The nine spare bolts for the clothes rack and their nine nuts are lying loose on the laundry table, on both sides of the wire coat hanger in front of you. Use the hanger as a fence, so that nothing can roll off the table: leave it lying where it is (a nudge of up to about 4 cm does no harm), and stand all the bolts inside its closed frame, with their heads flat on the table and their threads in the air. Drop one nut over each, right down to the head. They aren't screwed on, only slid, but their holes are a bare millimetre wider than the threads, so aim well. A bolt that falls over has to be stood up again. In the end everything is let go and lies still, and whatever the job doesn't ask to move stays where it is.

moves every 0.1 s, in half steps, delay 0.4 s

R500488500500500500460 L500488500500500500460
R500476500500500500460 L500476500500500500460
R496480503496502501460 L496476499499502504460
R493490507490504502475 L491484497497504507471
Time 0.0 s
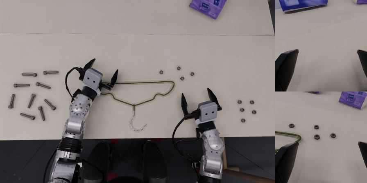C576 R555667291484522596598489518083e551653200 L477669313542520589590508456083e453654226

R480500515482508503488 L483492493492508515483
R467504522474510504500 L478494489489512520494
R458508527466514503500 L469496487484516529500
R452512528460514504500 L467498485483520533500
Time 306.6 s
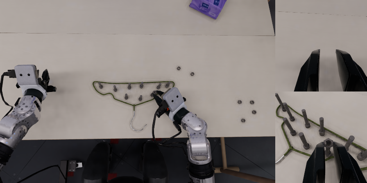C576 R519666289444548568578502563012e550652214 L427661304493551586600500509022e417622224

R503508495479500483490 L495480509508498501500
R503506493474500480490 L497480509508498501500
R505508493472500476490 L500480510508500499500
R505510493467502473490 L500480510508500499500
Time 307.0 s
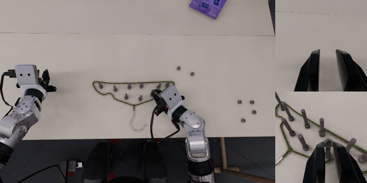C576 R519667290445551566577501564012e550651216 L428661304493551586600499508022e417622224

R505514493463502472490 L500480510508500499500
R507514493472502480490 L497480509508498501500
R509516492484504490490 L497480509508498501500
R509510494495504497490 L499482508506500499500
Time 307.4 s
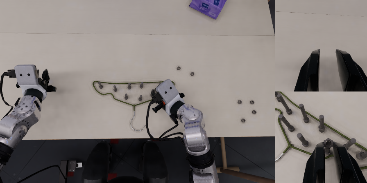C576 R518667290452566558577500564012e550647224 L427661304493551586600500509022e417622224

R506502501 L499484508
R504502501 L499486506
L497486507
L497486507
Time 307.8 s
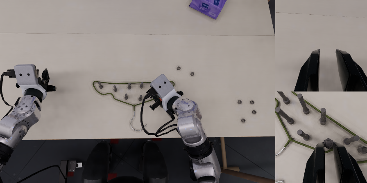C576 R518668289459577548577501564012e550643231 L427660304493550586600499509022e417622224

R504500501 L497486507
R504500501 L497486507
L497486507
L497486507
L497486507
L497490505
L499492504
L498494502
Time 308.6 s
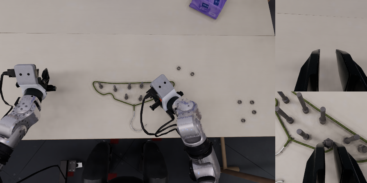C576 R519668289459578548577501564012e550643231 L427660304493550587600499508022e417621224

hold
hold
hold
hold
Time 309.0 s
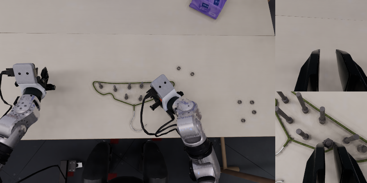C576 R519668289460578549577501563012e550643231 L427659305493548587600499509022e417621224

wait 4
R500500500500500500514
R500500500500500500514
R500500500500500500511
hold
hold
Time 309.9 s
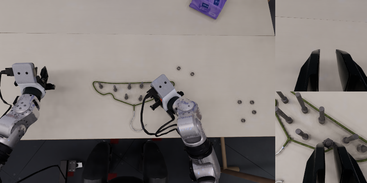C576 R519668289460578549577501563013e550643231 L427658305493548588600499509022e417621224

hold
hold
R500476500505494503500
R500452500509490507500
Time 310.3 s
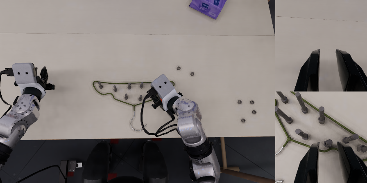C576 R519668289460578549578501563024e550643231 L427658305493548587600499509022e417621224

R504448499509494507500
R504458499505500507500
R524480498501510504500
R538490498498516502500
R556500497498522500500
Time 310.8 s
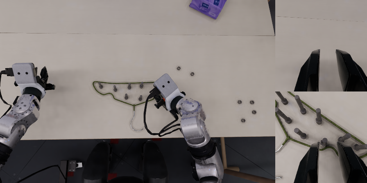C576 R521665290459576550577499564024e552642231 L427658305493548587600499509022e417621224

R566506495496526501500
R572506496498528500500
R575504498498530500500
R577504498500530500500
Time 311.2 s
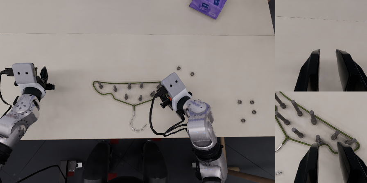C576 R526661289461575553581500559024e554641230 L427658305493548587600499509022e417621224

R579506497498530500500
R581506499498532500500
R581506499498532498500
R581508497498532498500
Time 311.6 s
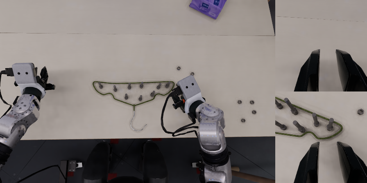C576 R538663288470576557589502545024e557642227 L427658305493548587600499509022e417621224

R580510495498532498500
R581508497498530498500
R581506497498530498500
R583508497498530498500
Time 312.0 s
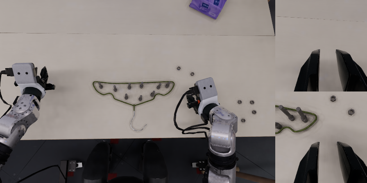C576 R551664287481577560596502528024e559643224 L427658305493548587600499509022e417621224

R580508495498532498500
R582508495498532498500
R582508495498532498500
R583506499498530498500
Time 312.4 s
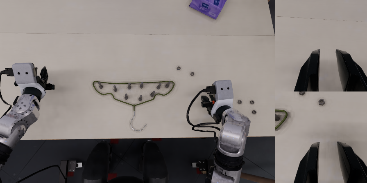C576 R565666287492579561600502510024e561642222 L427658305493548587600499509022e417621224

R581504499498530498500
R555502499500520498500
R548502498500516498500
R546500499499516496500
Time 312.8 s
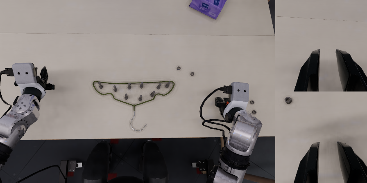C576 R578669285504580560599503490024e562641223 L427658305493548587600499509022e417621224

R548502498500516498500
R535498501500512498500
R529498501500510498500
R527496504499508496500
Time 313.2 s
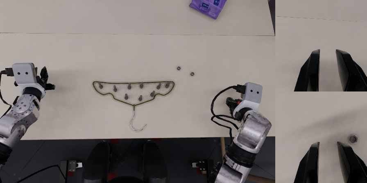C576 R588670284512581558597502477024e563640224 L427658305493548587600499509022e417621224

R527496502501508496500
R523496502501506496500
R521496503502506498500
R517498505
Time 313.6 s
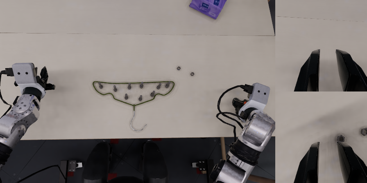C576 R594671284516582555595502469024e563638226 L427658305493548587600499509022e417621224

R519498503500504498500
R517498503501504496500
R511494504
R507492505
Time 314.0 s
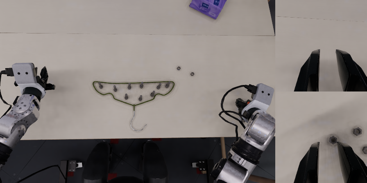C576 R597672283519582554594502465024e563637226 L427658305493548587600499509022e417621224

R501494506
R501494506
R501494506
R501494506
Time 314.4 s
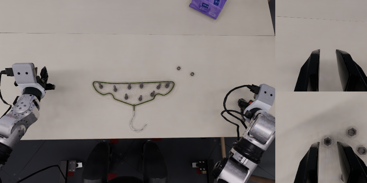C576 R600672283521582554593501462024e564637227 L427658305493548587600499509022e417621224

R501494506
R501494504
R501494504
R501494504
R501494504
R501494504
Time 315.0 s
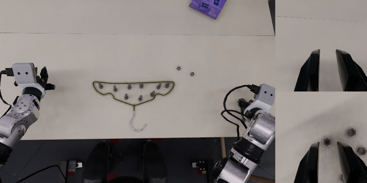C576 R600672283521582554593501462024e564637227 L427658305493548587600499509022e417621224

R501494504
R501496504
R500496502
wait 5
R500514500498506500500
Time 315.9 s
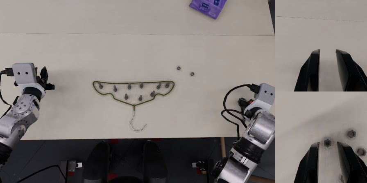C576 R600672284521581554593501463024e564637227 L427658305493548587600499509022e417621224

R500524500498510500500
R502530500500514502500
R504524499500510500500
R502520502
R500518502
R498514502
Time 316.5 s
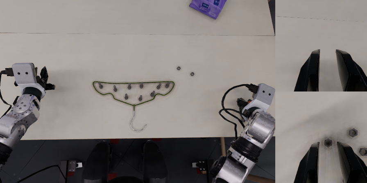C576 R600674284523582553592500460024e563637228 L427658305493548587600499509022e417621224

R498514502
R498518500
R496518501
R498512498
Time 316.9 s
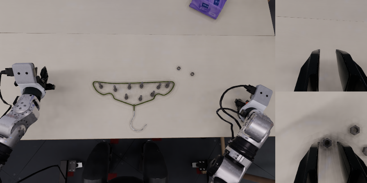C576 R600677284525582552590500457024e561638228 L427658305493548587600499509022e417621224

R498508498
R497506496
R498506498
R498506498
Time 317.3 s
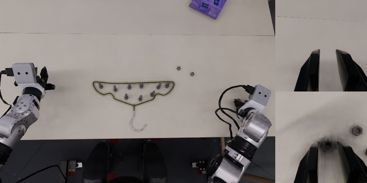C576 R600679284525581552590500457024e561639228 L427658305493548587600499509022e417621224

R498504498
R498504498
R498504498
R498504498
R498506498
R498504498
R498504498
R498504498
R498504498
R498504498
R498504498
R498504498
R498504498
R498504498
R498504498
R498504498
R498504498
R498504498
R498504498
hold
R498504498500500502476
R498502498500500502476
R498502498500500502488
R500504498498500500489
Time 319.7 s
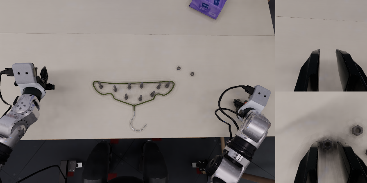C576 R600679284526581553590500457024e561639228 L427658305493548587600499509022e417621224

R500504498498500500489
R499484496
R497464496
R492460499500496500490
R491460506506492497490
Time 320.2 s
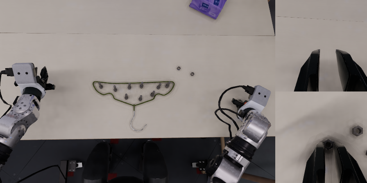C576 R600679284526581553590500457012e561639228 L427658305493548587600499509022e417621224

R475468506510486498490
R460474504510480500490
R442474507514474500490
R431474509516468499490
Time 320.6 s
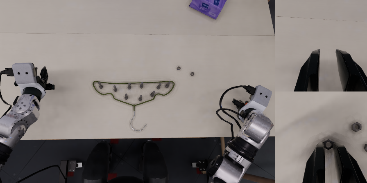C576 R599676283524582552590501457012e561639227 L427658305493548587600499509022e417621224

R424472508516466501490
R425470510516466501490
R422474508516466501490
R422476506516466501490
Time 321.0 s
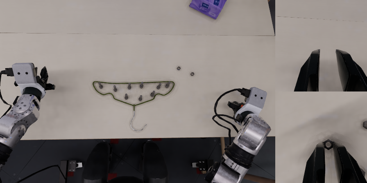C576 R592674282517580557595503468012e561642223 L427658305493548587600499509022e417621224

R422476505516466501490
R424476506518466501490
R422476505519466503490
R422476505519466503490
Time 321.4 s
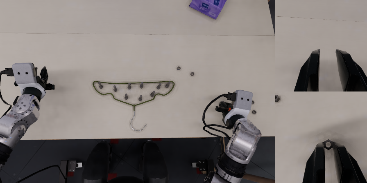C576 R579672282504576565599506487012e559646217 L427658305493548587600499509022e417621224

R422476505516466501490
R423478502516466501490
R423480502516466501490
R421480501517466503490
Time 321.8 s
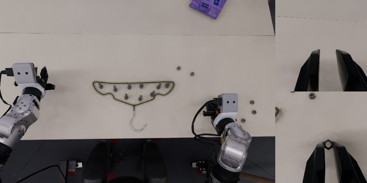C576 R566670282490570570599508506012e557648213 L427658305493548587600499509022e417621224

R421480501517466503490
R421480499515466504490
R421482499514466502490
R418482497514466502490
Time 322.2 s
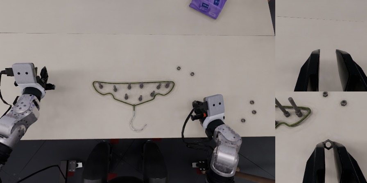C576 R553668282475564572596508525012e556650210 L427658305493548587600499509022e417621224

R418484497517466503490
R420482497517464503490
R422482496515466504490
R430484495513470504490
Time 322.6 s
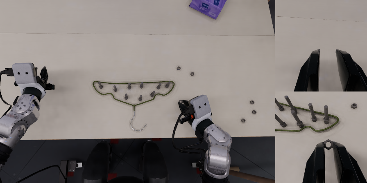C576 R540665281461559571590507544012e554651208 L427658305493548587600499509022e417621224

R447486498511476502490
R455488499509480503490
R461488498509484503490
R465490499507486503490
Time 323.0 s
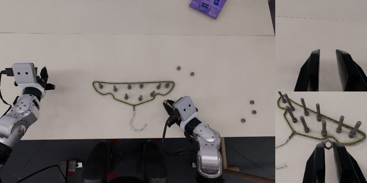C576 R527664280447553566579504561012e553651208 L427658305493548587600499509022e417621224

R476490500507490503490
R482492501504492501490
R482490501506492501490
R484492501504492501490
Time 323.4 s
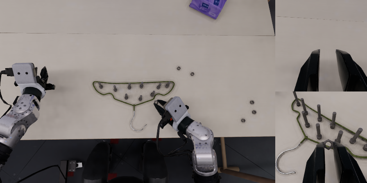C576 R519663280439550562572503569012e553651209 L427658305493548587600499509022e417621224

R487496506504496501490
R489500510
R488502512
R492500511
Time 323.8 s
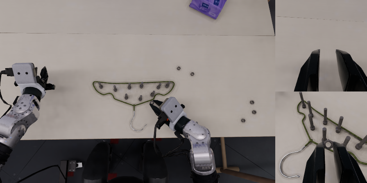C576 R516662280436548560569502572012e552651210 L427658305493548587600499509022e417621224

R495498507
R499496504
R499494504
R501494504
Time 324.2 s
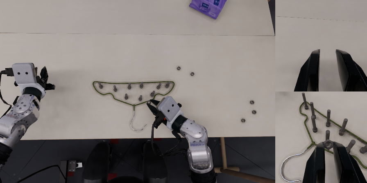C576 R514663280435548559568503573012e551652210 L427658305493548587600499509022e417621224

R501494504
R501494504
R501494504
R501494504
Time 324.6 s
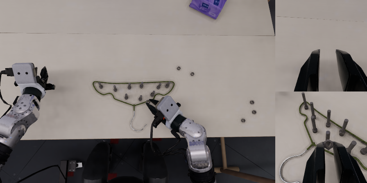C576 R513663280435548559568502573012e551652211 L427658305493548587600499509022e417621224

R501494504
R501494504
R501494504
R501494504
R501494504
R501496504
R501496504
R501496504
R500494502
R500494502
R501494504
R501494504
R500494502
R500494502
R501494504
R500494502
R501496504
R494498511
R486502516
R482504517
R484504515
R491502509
R491502509
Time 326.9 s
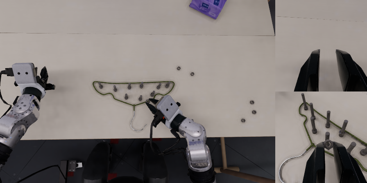C576 R513663281435547559568502573012e551652211 L427658305493548587600499509022e417621224

R492504511
R492502511
R491502509
R491500509
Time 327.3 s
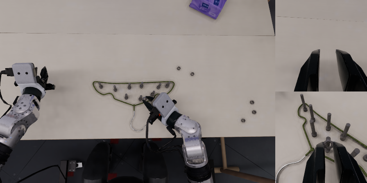C576 R511665283435548559568502573012e549652213 L427658305493548587600499509022e417621224

R493498507
R497496505
R498494502
R498494502
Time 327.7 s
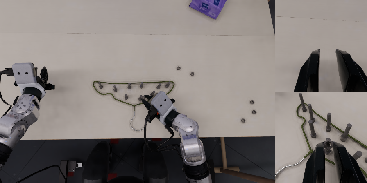C576 R509666284435548559568502573012e548652214 L427658305493548587600499509022e417621224

R498494502
R498494502
R498494502
R498496502
R498496502
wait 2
R497502505
R493504507
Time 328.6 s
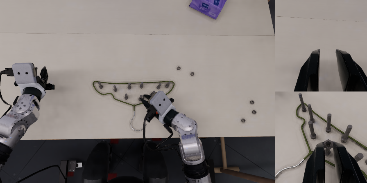C576 R509666285435547559568502573012e548652214 L427658305493548587600499509022e417621224

R493508507
R495508505
R496508503495500495490
R498506502491500491490
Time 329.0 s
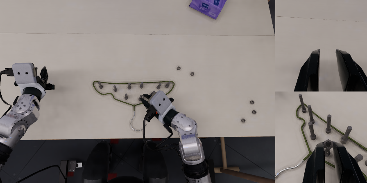C576 R509666285435547560568501573012e548652215 L427658305493548587600499509022e417621224

R502508500483500484490
R503508495481500481490
R505510495476500476490
R505512493473500472490
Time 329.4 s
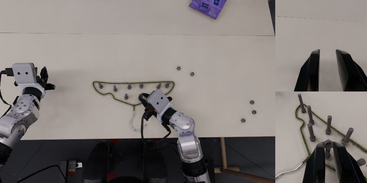C576 R508667286435548559568501573012e547652216 L427658305493548587600499509022e417621224

R505514495469502469490
R507516493466502467490
R509516492476504478490
R509516492486504488490
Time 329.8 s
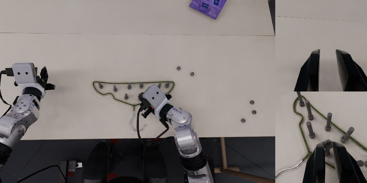C576 R507667287441561553567500574012e548649223 L427658305493548587600499509022e417621224

R508510497493504497490
R504504501
R504502501
R504500501
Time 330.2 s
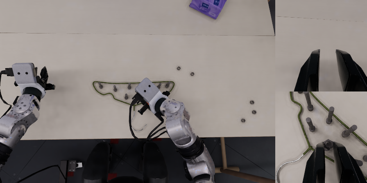C576 R507668286452576543567500574012e547644232 L427658305493548587600499509022e417621224

R505500503
R505500503
R505500503
R505500503
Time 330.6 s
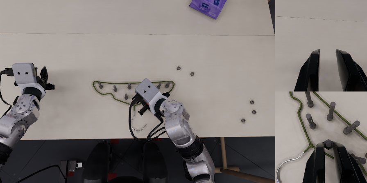C576 R507669286453578542567501574012e546644232 L427658305493548587600499509022e417621224

R505498503
R503498504
R502498502
R502498502
R502498502
R502498502
R503498504
R503498504
R502498502
hold
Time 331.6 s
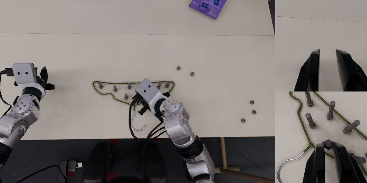C576 R508669286453578542568501574012e546644232 L427658305493548587600499509022e417621224

hold
hold
hold
R502500502500500500514
R502500502500500500514
R500500502500500500511
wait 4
R498474500505496505500
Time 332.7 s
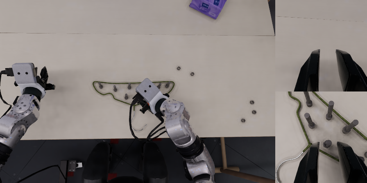C576 R508669286453578542568501573024e547644233 L427658305493548587600499509022e417621224

R498450500509490509500
R506450497509496507500
R513466494503502506500
R529480489498512502500
R545484489496520501500
R558490485496526501500
